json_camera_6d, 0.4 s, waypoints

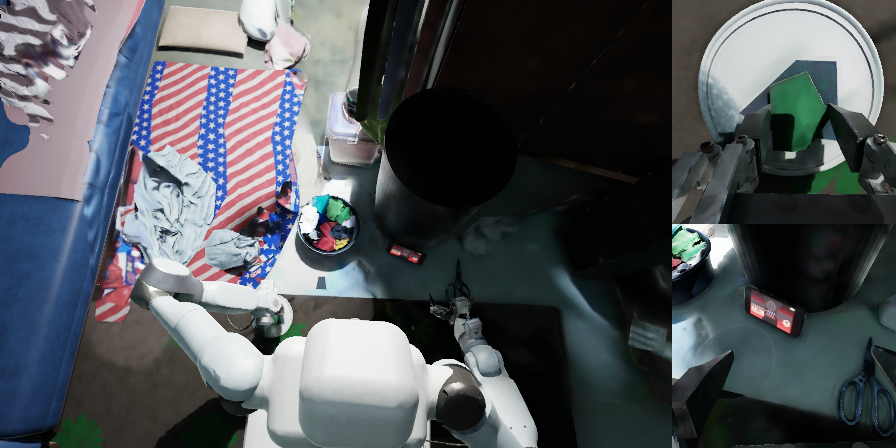R 373 232 1352, -17 -56 81, 98 -19 7, 101. L -240 346 1502, -6 32 95, 100 -4 8, 44. Camera 1570, 1 -32 -95
{"right": {"position": [0.373, 0.232, 1.352], "rotation": [-0.114, -0.809, -0.577, 0.979, -0.189, 0.072], "gripper": 0.101}, "left": {"position": [-0.240, 0.346, 1.502], "rotation": [-0.066, -0.947, 0.313, 0.996, -0.044, 0.077], "gripper": 0.044}}

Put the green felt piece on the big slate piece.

{"right": {"position": [0.373, 0.232, 1.352], "rotation": [-0.114, -0.809, -0.577, 0.979, -0.189, 0.072], "gripper": 0.101}, "left": {"position": [-0.245, 0.348, 1.507], "rotation": [-0.068, -0.948, 0.312, 0.996, -0.045, 0.080], "gripper": 0.032}}
